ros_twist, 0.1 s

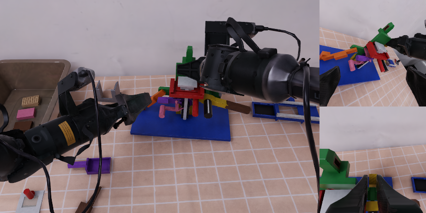R 482 -88 158, 75 -8 -65, -10 -99 1, 11. L 383 86 159, 67 -71 -22, -42 -61 67, 100. Camera 14 18 543, 68 2 -73, -1 -100 -3

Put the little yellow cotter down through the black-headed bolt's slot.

right_twist: {linear: {x: -0.003, y: -0.013, z: -0.007}, angular: {x: 0.18, y: -0.06, z: -0.08}}
right_gripper: {position: 0.000}
left_twist: {linear: {x: 0.000, y: 0.000, z: 0.000}, angular: {x: 0.00, y: 0.00, z: 0.00}}
left_gripper: {position: 0.100}
